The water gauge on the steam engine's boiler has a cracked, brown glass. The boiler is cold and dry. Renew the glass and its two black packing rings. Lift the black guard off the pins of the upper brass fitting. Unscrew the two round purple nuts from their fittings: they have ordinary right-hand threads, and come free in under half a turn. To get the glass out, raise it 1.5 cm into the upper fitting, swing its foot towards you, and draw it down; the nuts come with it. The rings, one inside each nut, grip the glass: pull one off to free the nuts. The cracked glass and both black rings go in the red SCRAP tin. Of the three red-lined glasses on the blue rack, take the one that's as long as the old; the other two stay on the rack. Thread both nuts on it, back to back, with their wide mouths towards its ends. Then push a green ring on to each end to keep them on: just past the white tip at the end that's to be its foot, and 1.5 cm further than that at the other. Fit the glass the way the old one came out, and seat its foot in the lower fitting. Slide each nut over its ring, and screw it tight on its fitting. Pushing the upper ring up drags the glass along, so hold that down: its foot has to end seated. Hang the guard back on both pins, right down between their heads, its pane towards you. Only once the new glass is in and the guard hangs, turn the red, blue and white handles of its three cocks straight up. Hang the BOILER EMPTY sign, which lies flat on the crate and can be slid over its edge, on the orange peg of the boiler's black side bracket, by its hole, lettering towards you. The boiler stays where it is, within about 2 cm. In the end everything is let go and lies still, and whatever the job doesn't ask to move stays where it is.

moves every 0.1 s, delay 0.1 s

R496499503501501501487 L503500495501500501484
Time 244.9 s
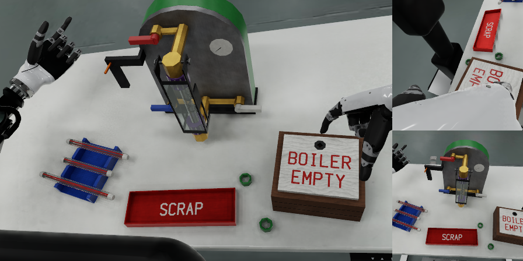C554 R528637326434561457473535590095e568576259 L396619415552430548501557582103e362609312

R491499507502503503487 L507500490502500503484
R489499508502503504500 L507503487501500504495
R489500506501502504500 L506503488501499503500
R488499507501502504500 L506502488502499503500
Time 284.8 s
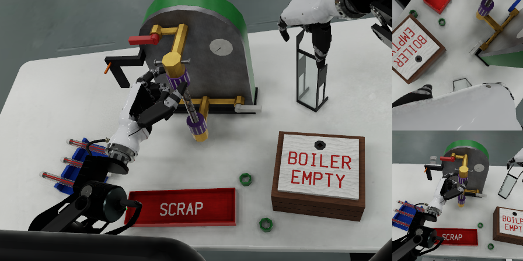C554 R519624370472596490448494585070e554557283 L464621364582460540459507591036e384640278

R491503492499506505500
R490505490498507506500
R490505490497507506500
R494504493498504504500
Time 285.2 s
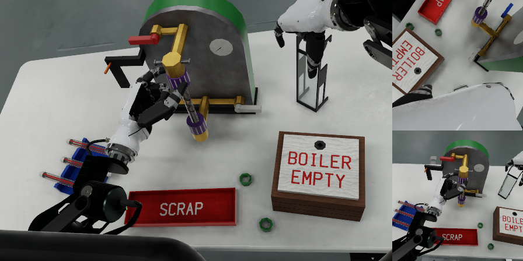C554 R516626367464593491457492590070e556558281 L464621364582460540459507591036e384640278

R493505494499504504500
R490506494499506505500
R488507492498506506500
R488507493498506506500
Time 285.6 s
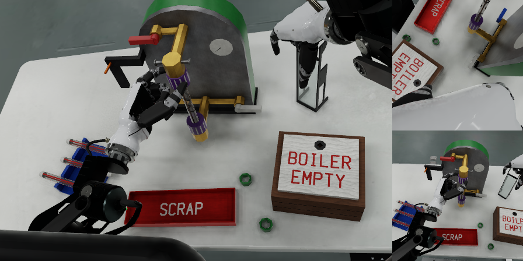C554 R512628365457590493464491593070e557559280 L464621364582460540459507591036e384640278

R492505495498504504500
R492505496498504504495
R489506496498506505495
R487508494498506506500
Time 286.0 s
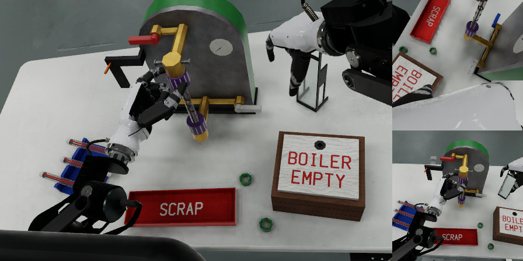C554 R509630364451587494473491596067e558560279 L464621364582460540459507591036e384640278

R486508494498506506500
R491506496498503504500
R490507497498503504500
R488507497499506505500
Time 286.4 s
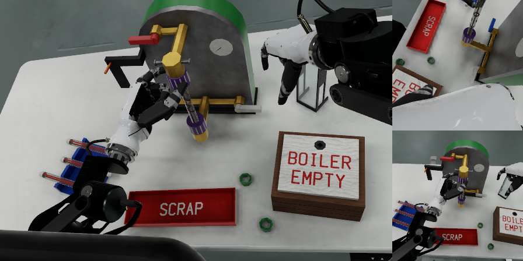C554 R505632363444583496481491598067e558562280 L464621364582460540459507591036e384640278

R485509495498506506500
R485510495497505506500
R490507497498503504500
R490507497498504504495
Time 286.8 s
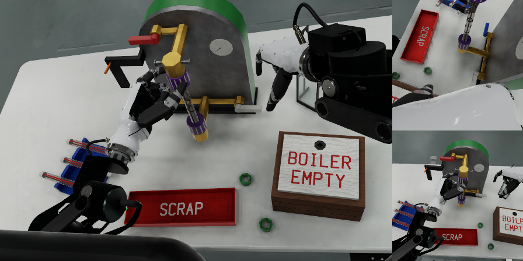C554 R501635361438579499489493599067e558564281 L464621364582460540459507591036e384640278

R488507497498506505495
R485510496498505506500
R485510496498505506500
R490507496498504504500
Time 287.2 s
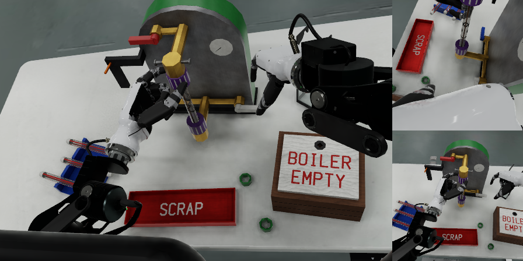C554 R497638361433574504499494600062e557566283 L464621364582460540459507591036e384640278

R489507497498504504500
R487508499498505505500
R485510497497505506500
R485510497497506506500
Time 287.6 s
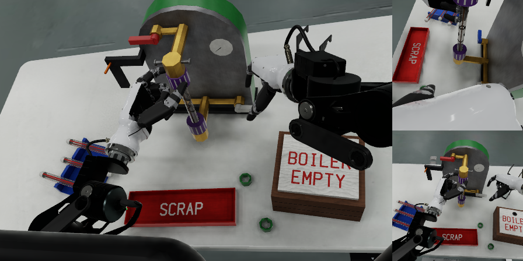C554 R493641361428569507506496600062e556569285 L464621364582460540459507591036e384640278

R489507497498504504500
R488507497498503504500
R487508498498505505500
R485510497498506506500
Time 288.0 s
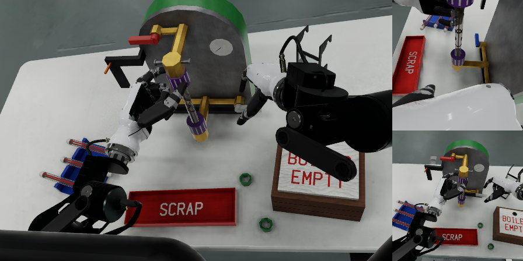C554 R489644361425565512514499599062e555572288 L464621364582460540459507591036e384640278

R485510497498506506500
R489508497498504504500
R489507498498504504500
R487507499498505506500
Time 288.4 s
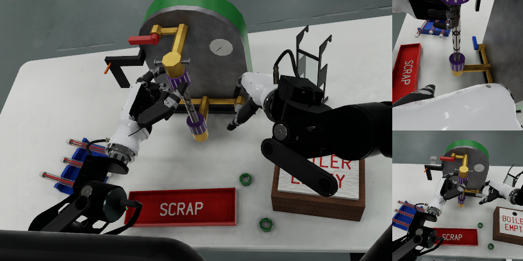C554 R485646361422560517522502597062e553576290 L464621364582460540459507591036e384640278

R485510498497505506500e490506510
R486511498497506506500e489506511
R488504500499503504500
R488505500499504504500
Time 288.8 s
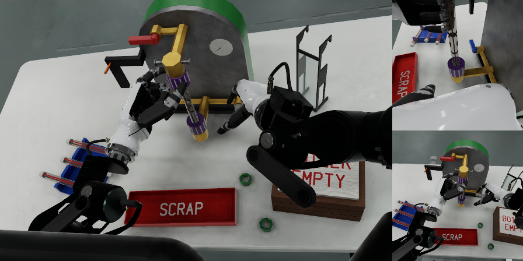C554 R480650360418554521529507595062e550579293 L464621364582460540459507591036e384640278

R488507501498506505500
R485510499497506506500
R486510500498506506500
R489508499498504504500
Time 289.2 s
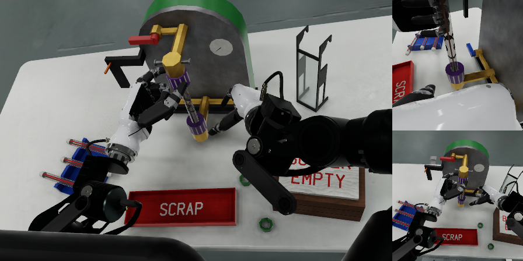C554 R476652362417548528537511592062e547583295 L464621364582460540459507591036e384640278

R490506499498503504500
R490505501498504504500
R490507500498504504500
R490506500498504504500
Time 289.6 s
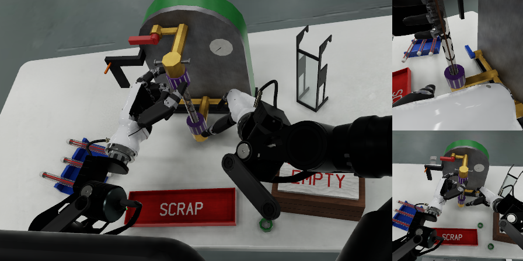C554 R473654362416544532542515590062e545587297 L464621364582460540459507591036e384640278

R491505500498504504500
R491504500499503503500
R492505500499502503500
R494503499
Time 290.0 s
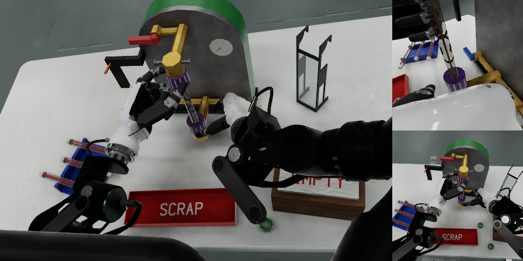C554 R470656363416541535545518587062e542590298 L464621364582460540459507591036e384640278

R495502500
R495502501
R494502501
R494502500
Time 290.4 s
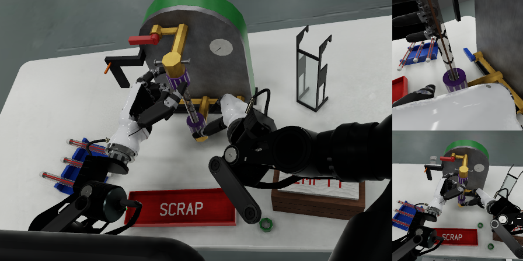C554 R469657363416541535545518587062e541591299 L464621364582460540459507591036e384640278

R495502500
R495502500
R496501500
R496501500
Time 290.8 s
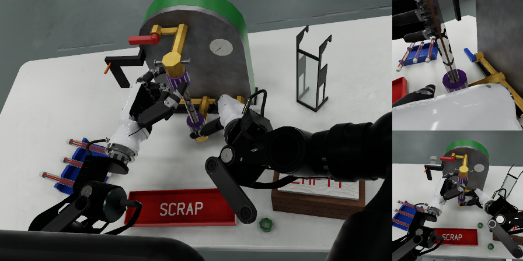C554 R468657364416541535545518587062e540592299 L464621364582460540459507591036e384640278

R496502501
R495502501
R495502500
R495501500
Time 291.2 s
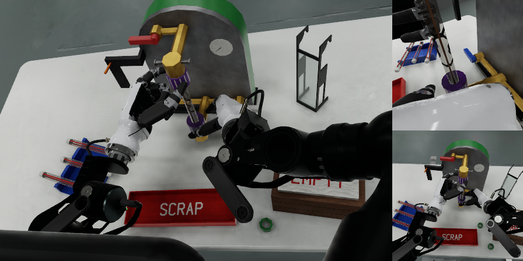C554 R467658364416541535545518587062e539592300 L464621364582460540459507591036e384640278

R495502500
R495502501
R496501500
R497500499
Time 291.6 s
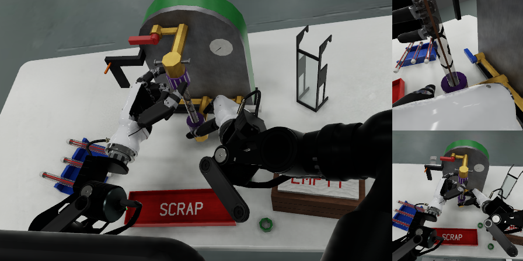C554 R465659365416541535545518587062e538593300 L464621364582460540459507591036e384640278

R498500499
R498500499499501500463
R498500499499501500463
R498499500500500501488
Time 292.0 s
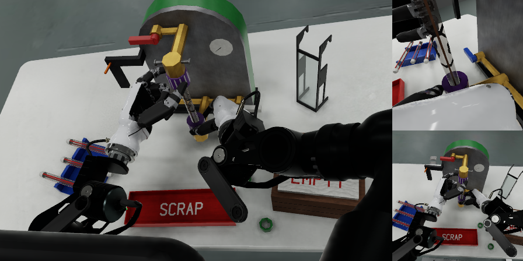C554 R465659364416541536546519587037e538593300 L464621364582460540459507591036e384640278

R498499500500499501490
R498499500500499500490
R499499500500500500490
hold
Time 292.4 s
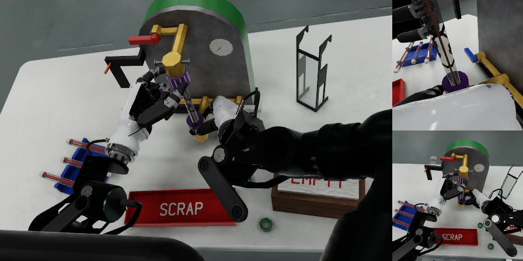C554 R465659364416541535546519587037e538593300 L464621364582460540459507591036e382640279

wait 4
R498499501501492500490 L500500500500508500490
R497499501501484500490 L500500500500516500490
R499499501500482501490 L499500500501519501490
R500499500500482501490 L500500500501520501490e471485524
R500499500500482501490 L500500500501520501490e473482527
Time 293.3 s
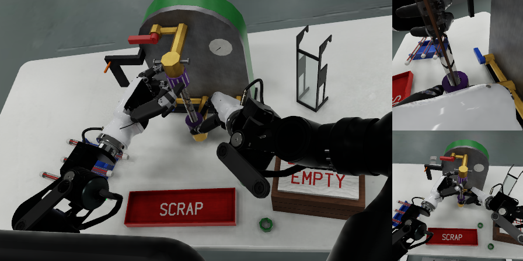C554 R465659365410541514524519595037e541591299 L464621364589458519483508598036e375637284

R500499500500482500490 L500501501502520502490
R500499500501482500490 L501501501501520502490
R500499500501482500490 L501500501501520501490
R499499500500482500490 L501500500501520501490
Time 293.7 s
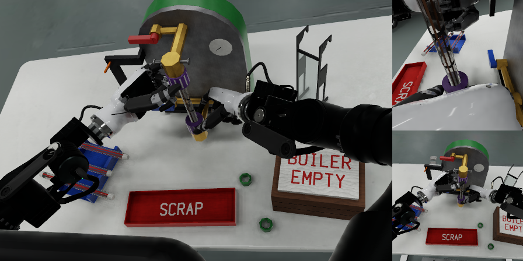C554 R465659365409540490498519598037e541590299 L464622364591459492512507599036e369630294

R499499500500482500490 L501500501501519501490
R499499500500489500526 L501500501501511501527
R499499500500497500526 L501500501500503501527
R500500500500499500514 L501500499500501500514
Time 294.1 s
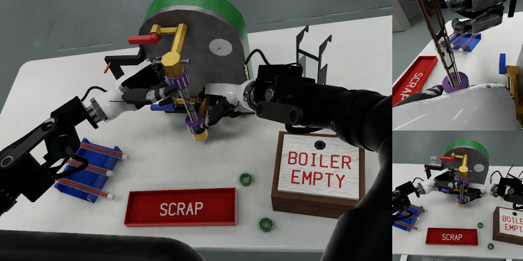C554 R464658365412540476482518597051e538589301 L464621365588459477528506596049e369626301

R501501500500500499505 L501501499500501500505
R502502500
R501501499
R502501500
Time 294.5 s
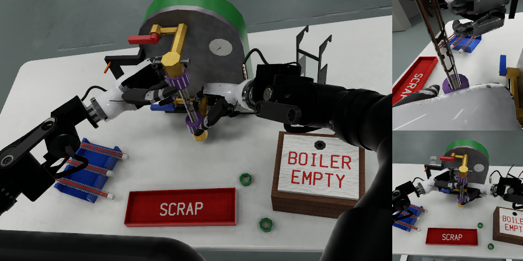C554 R464658365412540476482519597052e539589301 L464622365588459476529506596051e369626300

R503501500500508500500 L499501499500492500500
R505500501500515500500 L497501500500484500500
R503500497499510500500 L497503497499489500500
R502500498499510500500 L499502497499489500500
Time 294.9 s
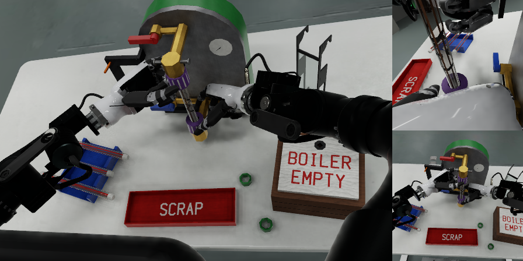C554 R465658365410541487494518598052e541589299 L463622364591460489515506599051e369629295

R501500500499516500500 L499501499500483500500
R500501497499518501500 L500500497499481499500
R499501496499517501500e503510495 L502502496499482499500
R499501496499517500500 L502501495499482499500
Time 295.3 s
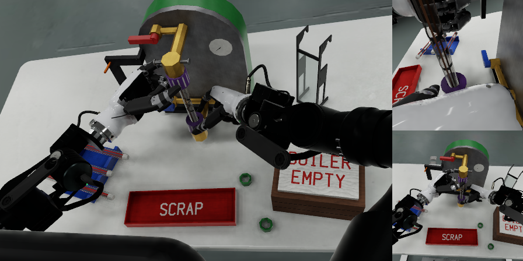C554 R466657366409541510519518596052e542591298 L463622365591460513488505599051e371634288

R499503495499517500500 L502501496499481499500e516509488
R494503495499517501500 L503500497499481499500e521509490
R493503496499517501500 L505498498500482499500
R492502495499508501500 L505499498499490498500
